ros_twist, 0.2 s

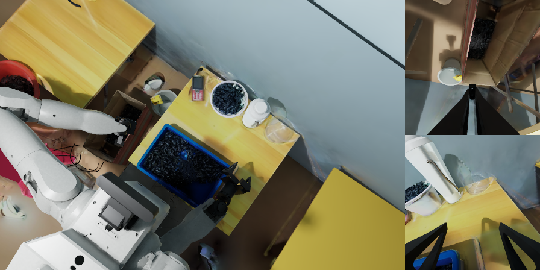R 437 -257 606, 92 -4 -38, -16 -94 -30, 89. L 306 334 446, 12 22 -97, -34 92 17, 9. Camera 290 -124 1962, 13 8 -99, 59 -81 1

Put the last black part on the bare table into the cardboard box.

right_twist: {linear: {x: 0.000, y: 0.000, z: 0.000}, angular: {x: 0.00, y: 0.00, z: 0.00}}
right_gripper: {position: 0.089}
left_twist: {linear: {x: -0.077, y: 0.113, z: -0.244}, angular: {x: -0.47, y: 0.00, z: -0.54}}
left_gripper: {position: 0.002}
